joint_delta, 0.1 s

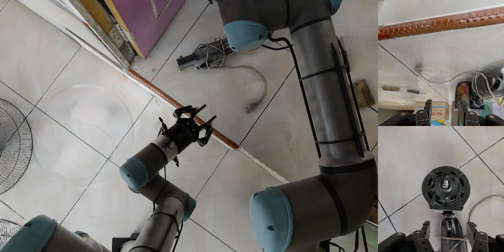R joints 105 -40 35 -87 -105 267, 779 -30 384, 9 -24 -97, -95 -31 -1, 57. L joints 57 -65 138 -224 -103 7, 514 54 311, 59 -66 -47, 74 67 -1, 43. Camera 412 106 1130, 8 1 -100, 1 -100 -1

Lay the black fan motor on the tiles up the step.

R497515442545500497499 L500500500500500500501
